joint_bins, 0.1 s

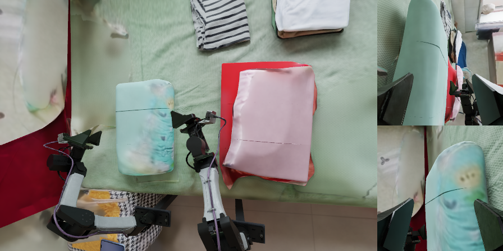R joints 22 120 72 38 -4 76, 536 33 159, 88 42 -19, -7 -29 -95, 87. L joints 48 124 80 24 65 -61, 453 482 172, 94 -31 -14, 7 -23 97, 86. Camera 461 -193 855, 4 26 -97, 1 -97 -26

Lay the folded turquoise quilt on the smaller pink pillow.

129 139 128 140 129 128 255 128 135 124 140 127 127 255
